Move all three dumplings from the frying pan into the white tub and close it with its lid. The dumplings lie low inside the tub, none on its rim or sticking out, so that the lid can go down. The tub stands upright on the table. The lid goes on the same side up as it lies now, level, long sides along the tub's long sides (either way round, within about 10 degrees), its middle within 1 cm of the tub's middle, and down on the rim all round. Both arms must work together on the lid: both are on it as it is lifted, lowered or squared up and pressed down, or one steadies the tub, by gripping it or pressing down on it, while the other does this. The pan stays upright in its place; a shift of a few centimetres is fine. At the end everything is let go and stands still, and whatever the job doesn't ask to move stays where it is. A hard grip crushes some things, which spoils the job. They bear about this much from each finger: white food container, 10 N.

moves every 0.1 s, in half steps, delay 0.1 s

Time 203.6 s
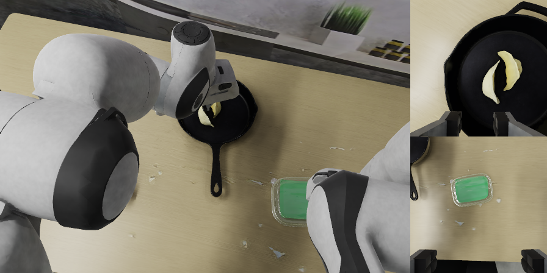C564 R565664292499600498598501480078e544577180 L497715372501600500596499527030e457591288

L508502510
L501498506
hold
hold
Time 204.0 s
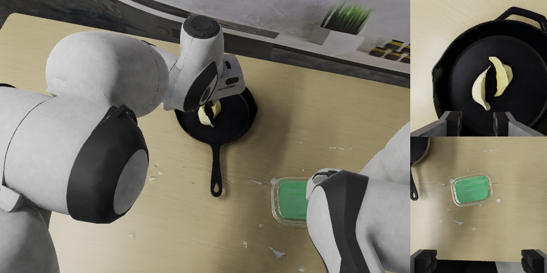C564 R565664292499600498598501480078e544577180 L499715374500600500596500527030e459594290

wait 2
L499510506
L496520511
L494548520
L493566522
L495566515
L500554508
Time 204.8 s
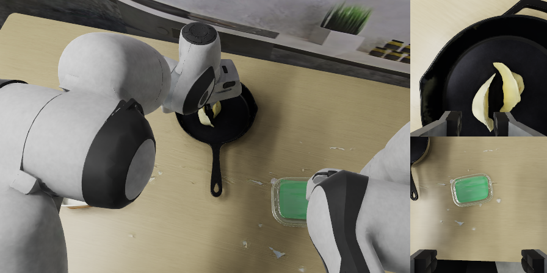C564 R565664292499600498598501480078e544577180 L498725377500600499596500527030e460599295

L500534502
L500526502
L500516502502500500495
L501504504502500500495
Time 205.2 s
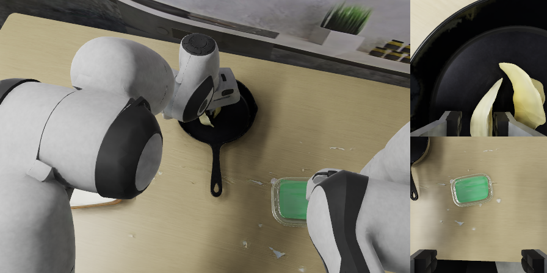C564 R565664292499600498598501480078e544577180 L498733377500600500596500527030e461604298

L500498502500500500495
L500500500500500500495
L500500500500500500495
L500500500500500500495
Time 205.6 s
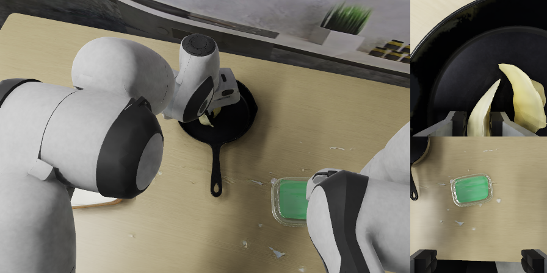C564 R565664292499600498598501480078e544577180 L498733378500600500596500527020e461604299

L500500500500500500495
L500502500500500500495
L500502500500500500495
L500488500500500500508
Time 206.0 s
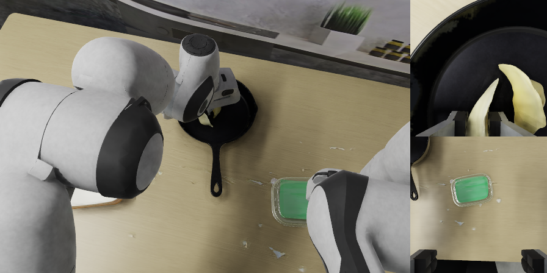C564 R565664292499600498598501480078e544577180 L498733378500600500596500527018e461604298

L500476500
L500442498
L497416495
L472406474498502500500
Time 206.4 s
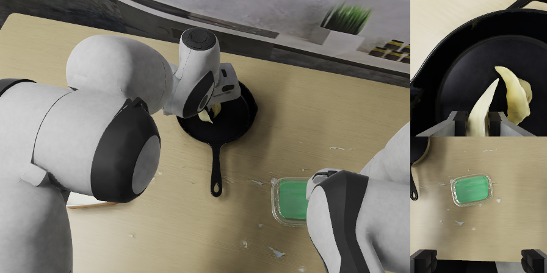C564 R565664292499600498598501480078e544577180 L498726378500600501596500527018e460600295

L447414455498504502500
L415452431498504502500
L406480421500506502500
L401502416500508502500
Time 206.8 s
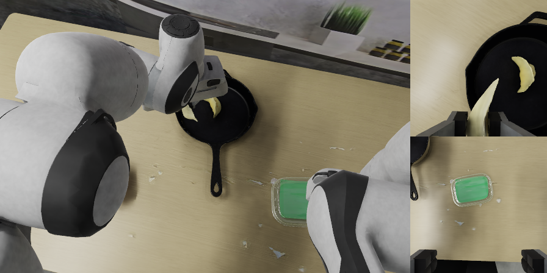C564 R565664292499600498598501480078e544577180 L486711369498600499597502525018e454587283

L400502418500508502500
L402494420501506504500
L400492422501506504500
L402496420501508504500
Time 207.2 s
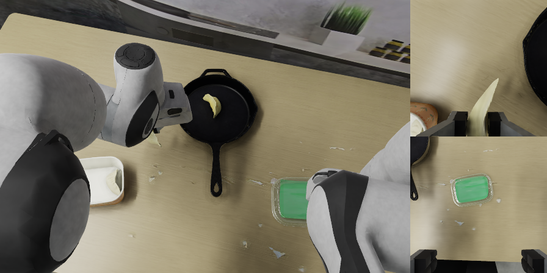C564 R565664292499600498598501480078e544577180 L465711352495600499598505520018e448579272

L402496421500508502500
L400496420500508502500
L400496420499508504500
L413496431501506504500
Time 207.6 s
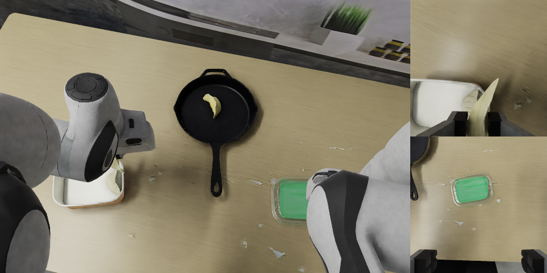C564 R565664292499600498598501480078e544577180 L445711336493600499599507515018e443574260

L427496441500506502500
L452498461
L470498474
L490498492
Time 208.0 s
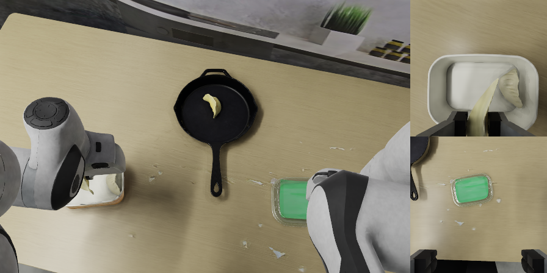C564 R565664292499600498598501480078e544577180 L431711325492600499599508512018e439572252

L497500497
hold
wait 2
L488504503501500504500
L479510505499500506500
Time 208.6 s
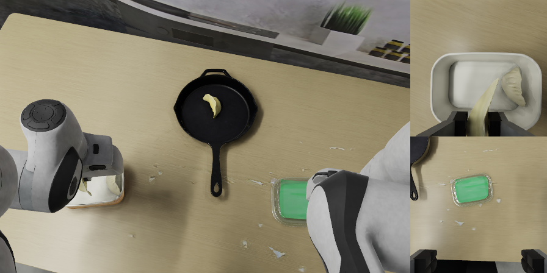C564 R565664292499600498598501480078e544577180 L430711324492600499599508511018e439572252

L458528512499500513500
L444542517497500515500
L456560514498500511500
L477570509
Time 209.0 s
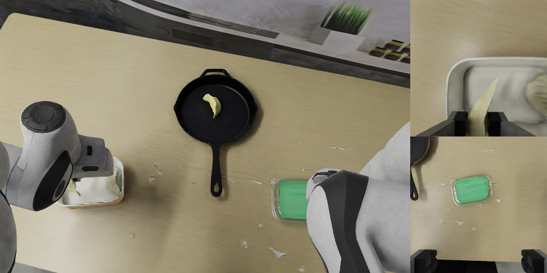C564 R565664292499600498598501480078e544577180 L422717326484599498598516511018e437575261

L498564502
L498552502
L499532504
L501526504
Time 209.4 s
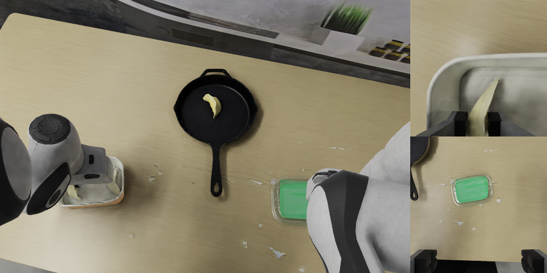C564 R565664292499600498598501480078e544577180 L420729326484599498598517511018e434581275

L500514502500500502514
L500506502500500502509
L500498502502500502505
hold
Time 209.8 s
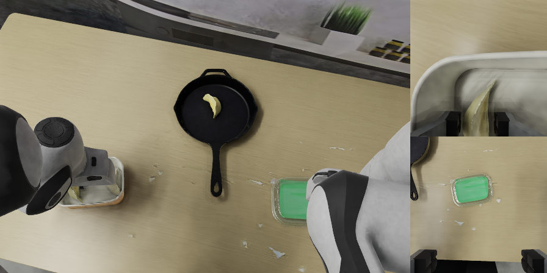C564 R565664292499600498598501480078e544577180 L420731327483598498598517511028e435583278

hold
hold
hold
L500486500
L500474500
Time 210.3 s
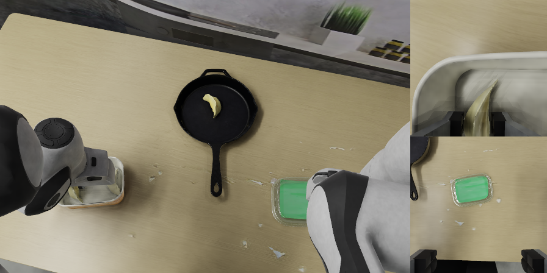C564 R565664292499600498598501480078e544577180 L420731327483598499598517511025e435582277

L502436500
L502412500
L530406516500498498500
L561420533499494496500
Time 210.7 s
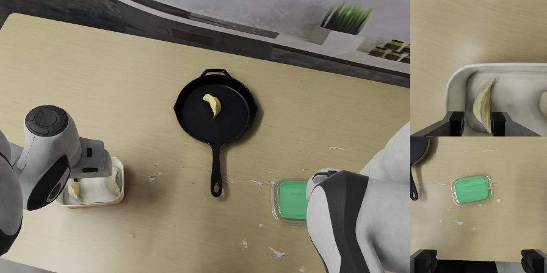C564 R565664292499600498598501480078e544577180 L421718328482598499598517512025e436576265

L599466558499490494505
L610496570499488494505
L611516574501488494514
L609516574501488494512
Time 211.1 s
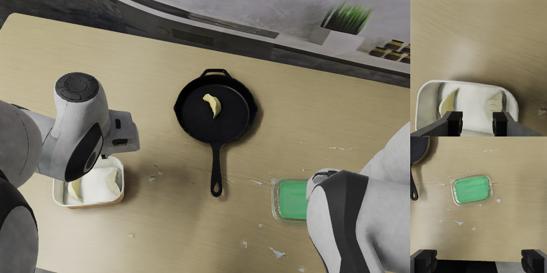C564 R565664292499600498598501480078e544577180 L441710339486599499597514518031e442575261

L607506574501488494507
L609506574501488494500
L611510574501490494500
L609512574501490494500
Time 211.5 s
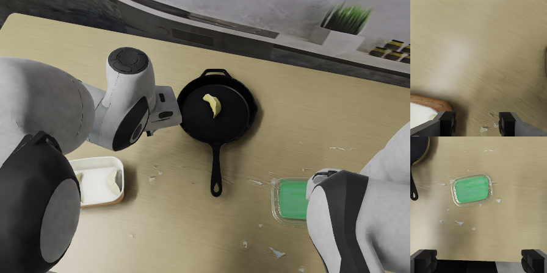C564 R565664292499600498598501480078e544577180 L464712354491600499596509527040e448580273

L609510574501488494500
L609508576501488494500
L609510574501488494500
L609510574501488494500
